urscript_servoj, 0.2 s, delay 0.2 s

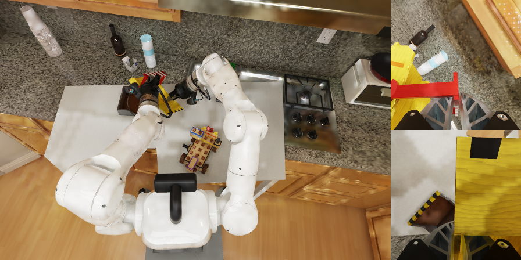R joints -138 85 109 -59 -41 -44 -64, 525 54 228, -1 70 -71, -66 53 54, 5. L joints -92 -94 71 -126 108 -27 -11, 540 117 361, 98 7 -21, 21 -55 80, 5. Camera -117 -39 1085, 48 -3 -88, -3 -100 2
servoj([-2.4008, 1.4780, 1.8974, -1.0314, -0.7192, -0.7646, -1.1231]) # right
rq_move(239) # right
servoj([-1.6141, -1.6487, 1.2425, -2.1973, 1.8888, -0.4794, -0.1852]) # left
rq_move(240) # left

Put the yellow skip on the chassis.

servoj([-2.3530, 1.4307, 1.9050, -1.1935, -0.6025, -0.6477, -0.9834]) # right
rq_move(255) # right
servoj([-1.5827, -1.6170, 1.2374, -2.0113, 1.7692, -0.4483, 0.0745]) # left
rq_move(255) # left
